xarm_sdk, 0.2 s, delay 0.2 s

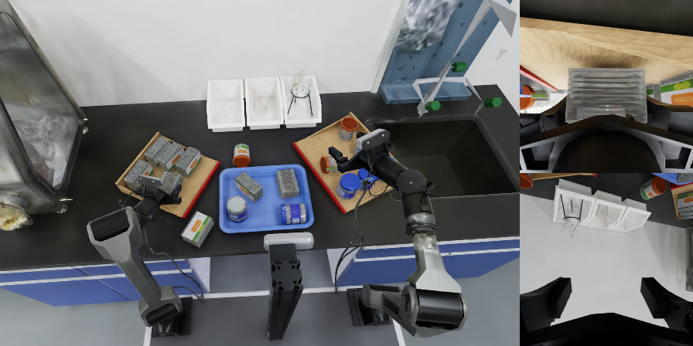R 362 -228 347, 84 43 -32, -46 89 -1, 83. L 431 351 57, 84 -25 -48, 28 96 0, 68. Camera -174 33 1032, 55 -2 -83, -5 -100 -1
right.set_servo_cartesian([361.8, -228.0, 347.2, -177.6, 71.2, -150.3])
right.set_gripper_position(837)
left.set_servo_cartesian([431.4, 351.2, 56.6, 179.4, 61.3, 163.0])
left.set_gripper_position(686)

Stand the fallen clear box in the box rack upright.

right.set_servo_cartesian([361.8, -228.1, 347.1, -177.6, 71.2, -150.3])
right.set_gripper_position(850)
left.set_servo_cartesian([418.3, 353.1, 104.6, 158.9, 56.5, 143.8])
left.set_gripper_position(509)
